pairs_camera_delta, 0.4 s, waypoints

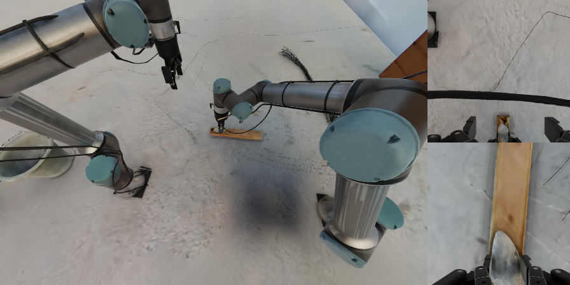R 44 -85 848, 3 49 87, -4 87 -49, 40. L -153 -258 596, 3 50 87, 13 -86 49, 87. Camera 747, -3 -50 -87

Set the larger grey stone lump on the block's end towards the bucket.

R: position x=+1 y=+5 z=+8 rotation rx=-0.5 ry=+0.4 rz=-0.2 grip=+17 | L: position x=+0 y=+0 z=+0 grip=+1
